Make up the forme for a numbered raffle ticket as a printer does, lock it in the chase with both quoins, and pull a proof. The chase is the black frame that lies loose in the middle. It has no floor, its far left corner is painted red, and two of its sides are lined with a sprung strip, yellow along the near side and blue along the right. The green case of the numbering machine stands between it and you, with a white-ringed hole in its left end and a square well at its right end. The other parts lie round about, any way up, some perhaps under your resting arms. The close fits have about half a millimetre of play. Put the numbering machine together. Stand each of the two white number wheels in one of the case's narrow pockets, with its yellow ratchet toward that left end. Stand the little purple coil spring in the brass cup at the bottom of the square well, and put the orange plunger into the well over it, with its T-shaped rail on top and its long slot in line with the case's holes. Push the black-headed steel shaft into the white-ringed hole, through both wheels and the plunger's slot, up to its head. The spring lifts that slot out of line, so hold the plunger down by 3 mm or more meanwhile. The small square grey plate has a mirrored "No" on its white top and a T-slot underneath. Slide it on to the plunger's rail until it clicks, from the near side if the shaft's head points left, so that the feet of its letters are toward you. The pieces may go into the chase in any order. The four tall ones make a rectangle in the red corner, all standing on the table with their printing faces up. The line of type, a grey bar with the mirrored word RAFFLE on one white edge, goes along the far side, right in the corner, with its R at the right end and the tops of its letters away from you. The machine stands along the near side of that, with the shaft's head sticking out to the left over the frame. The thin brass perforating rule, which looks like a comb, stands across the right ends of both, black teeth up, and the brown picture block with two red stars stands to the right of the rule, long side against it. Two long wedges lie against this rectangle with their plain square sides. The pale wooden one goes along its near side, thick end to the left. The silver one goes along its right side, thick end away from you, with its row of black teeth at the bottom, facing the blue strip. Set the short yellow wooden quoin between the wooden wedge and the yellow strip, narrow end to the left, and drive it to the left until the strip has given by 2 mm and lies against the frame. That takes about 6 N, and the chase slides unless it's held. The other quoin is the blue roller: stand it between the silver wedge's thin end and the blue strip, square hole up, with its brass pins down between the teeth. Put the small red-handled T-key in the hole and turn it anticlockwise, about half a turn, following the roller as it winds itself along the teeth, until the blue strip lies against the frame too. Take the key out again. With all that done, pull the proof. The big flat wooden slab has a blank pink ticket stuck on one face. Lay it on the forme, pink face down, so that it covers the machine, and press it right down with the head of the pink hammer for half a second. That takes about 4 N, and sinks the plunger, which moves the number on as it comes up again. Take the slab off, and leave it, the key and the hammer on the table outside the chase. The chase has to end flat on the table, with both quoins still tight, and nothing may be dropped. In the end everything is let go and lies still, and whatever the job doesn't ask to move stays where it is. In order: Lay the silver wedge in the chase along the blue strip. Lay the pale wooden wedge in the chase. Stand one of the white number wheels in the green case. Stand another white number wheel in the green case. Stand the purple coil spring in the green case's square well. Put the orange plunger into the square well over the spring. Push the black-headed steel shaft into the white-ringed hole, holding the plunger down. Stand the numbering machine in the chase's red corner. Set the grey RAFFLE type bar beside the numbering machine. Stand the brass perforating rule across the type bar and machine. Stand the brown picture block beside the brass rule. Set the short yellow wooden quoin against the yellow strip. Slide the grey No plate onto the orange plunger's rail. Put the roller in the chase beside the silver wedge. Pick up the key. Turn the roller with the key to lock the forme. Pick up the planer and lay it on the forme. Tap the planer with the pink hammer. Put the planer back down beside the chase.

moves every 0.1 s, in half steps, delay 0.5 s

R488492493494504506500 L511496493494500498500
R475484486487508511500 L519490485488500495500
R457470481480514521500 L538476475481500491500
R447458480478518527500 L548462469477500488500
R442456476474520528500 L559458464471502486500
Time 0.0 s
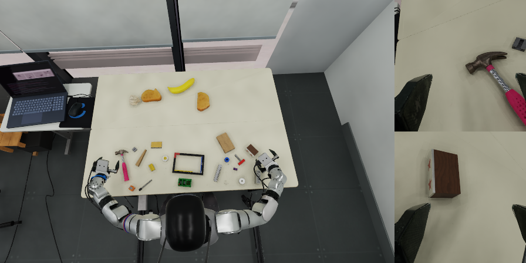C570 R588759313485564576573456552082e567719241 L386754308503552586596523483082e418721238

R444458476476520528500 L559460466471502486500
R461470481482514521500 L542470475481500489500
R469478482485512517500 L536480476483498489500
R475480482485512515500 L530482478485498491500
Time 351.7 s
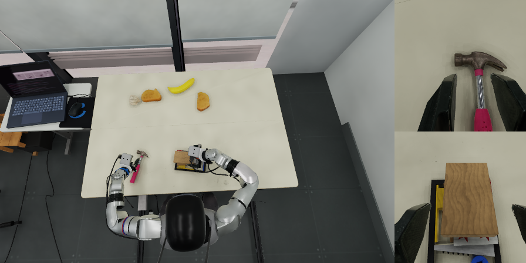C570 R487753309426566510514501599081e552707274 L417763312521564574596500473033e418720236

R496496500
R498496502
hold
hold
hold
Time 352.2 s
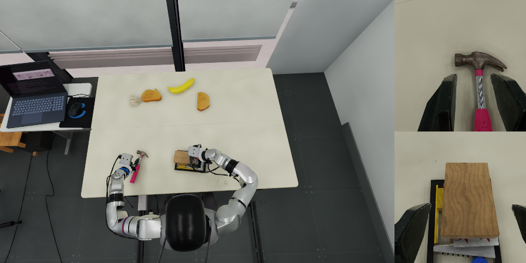C570 R487753309425566510514500599081e552707274 L417763312521564574596500473033e418720236

hold
hold
R490512501
R478524502
R474534504
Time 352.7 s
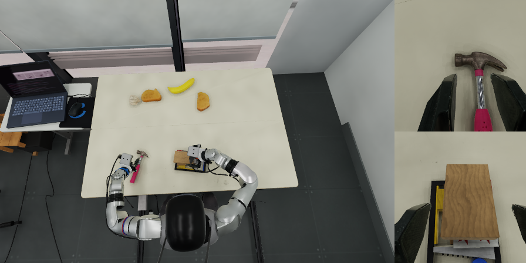C570 R487753309425566510514500599081e551708275 L417763312521564574596500473033e418720236

R482534505
R486530503500500498500
R492522503
R492520501
R494518500
R492518499
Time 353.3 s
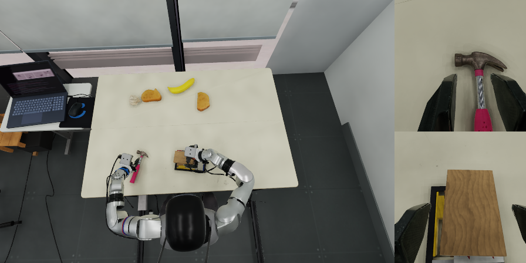C570 R482757309425565509512500599081e548710276 L417763312521564574596500473033e418720236

R494520500
R492520499
R494518500
R496512498498500500495
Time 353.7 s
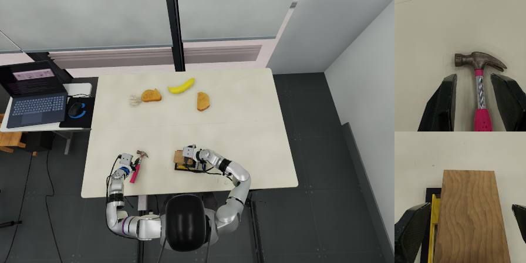C570 R480759310425566509512500599081e545712277 L417763312521564574596500473033e418720236

R500508496498500500495
R502506496
R500506494
R500506494
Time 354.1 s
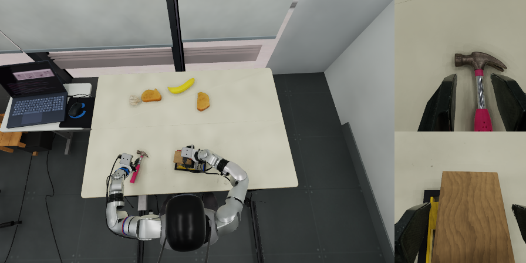C570 R478762310425566509512500599081e543713277 L417763312521564574596500473033e418720236

R502506496
R500504496498500500476
R500502498500500500476
R500502498500500500486
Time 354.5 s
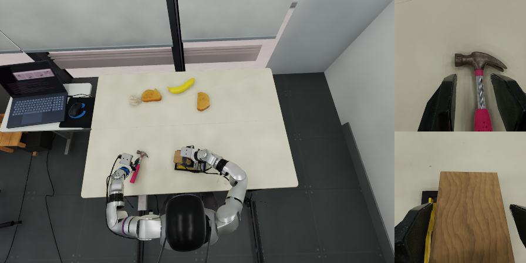C570 R478762310425566510513500599077e543714277 L417763312521564574596500473033e418720236

R500502498500500500489
R500502498500500500489
R500502498500500500489
hold
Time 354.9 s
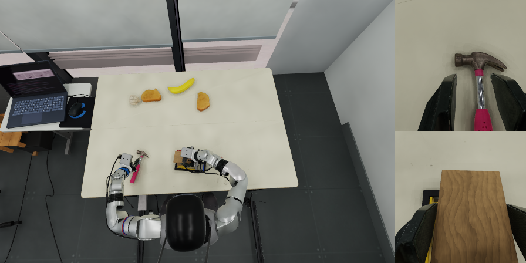C570 R478762310425566509512500599064e543714277 L417763312521564574596500473033e418720236

hold
hold
hold
R502486500
R502470500
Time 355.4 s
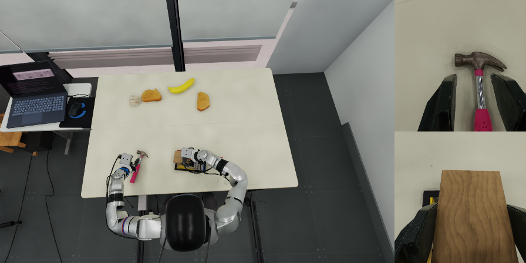C570 R478762310425566510513500599064e543714277 L417763312521564574596500473033e418720236

R518454497500506502490
R532440500502512506490
R546452495503518508490
R559476490503522510490
R565490487503524510490
R567486495507526511490
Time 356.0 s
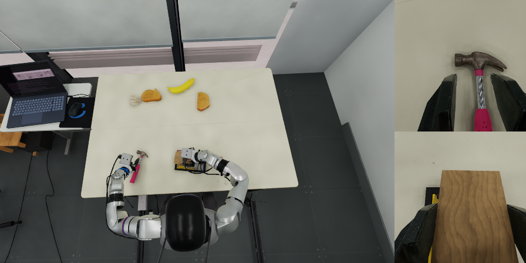C570 R480761309427567509513500599064e546712276 L417763312521564574596500473033e418720236

R566484497507526513490
R565486495507524513490
R566490497509524513490
R566490497509524513490
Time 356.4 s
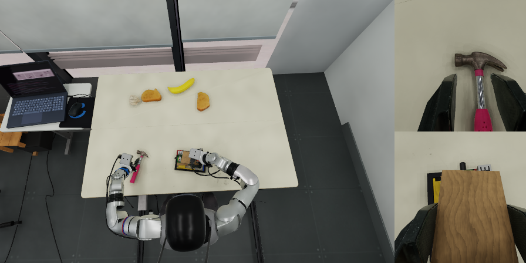C570 R493758307428566520527500596064e556709270 L417763312521564574596500473033e418720236

R570492497509526511490
R574494499509528511490
R574494501509526511490
R574496503509526511490
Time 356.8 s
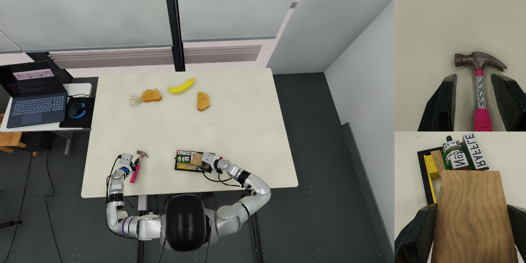C570 R507759304430564532541500591064e565707260 L417763312521564574596500473033e418720236

R580498504509528509490
R584502502510528507490
R586502502510530507490
R588504500508530507490e506504468
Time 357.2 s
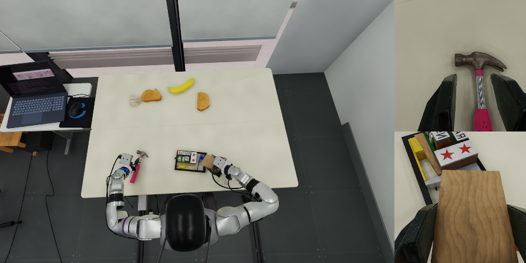C570 R520761302433560544555500584064e570704252 L417763312521564574596500473033e418720236

R590506498508528507490e504508468
R586506502508526505490
R557494510510518503490
R548506503506516502490
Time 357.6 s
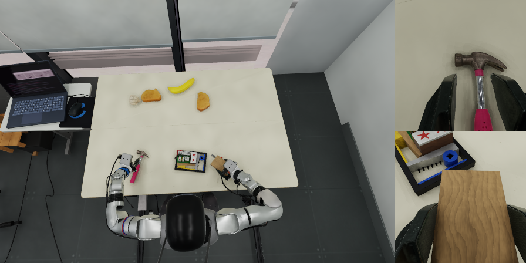C570 R533763300438556556567500574064e572703246 L417763312521564574596500473033e418720236

R544514499504514502490
R550518498502516500490
R538520499502510498490
R522520500502506498490
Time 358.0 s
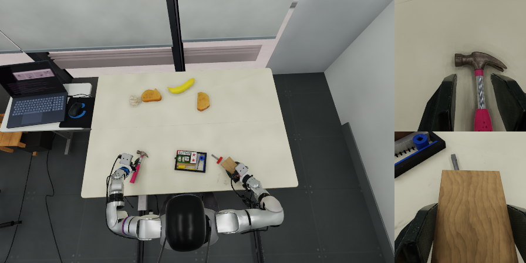C570 R546765299446553566577501563064e572705242 L417763312521564574596500473033e418720236

R514514501
R512512501
R508514499
R508516499
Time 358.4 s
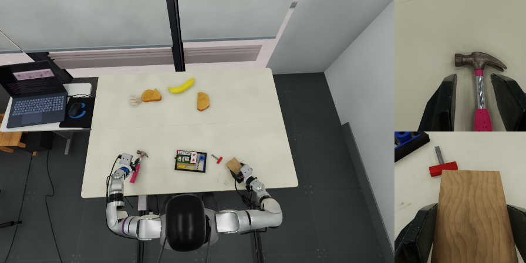C570 R552768299449551570581501558064e572708241 L417763312521564574596500473033e418720236

R508516497
R508516499
R508516497
R510510497
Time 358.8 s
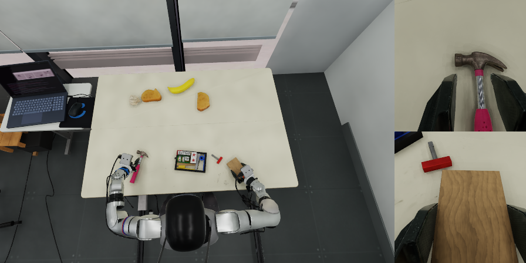C570 R552770299450550571583502556064e571711241 L417763312521564574596500473033e418720236

R510504497
R508504497
R508504497
R508504497
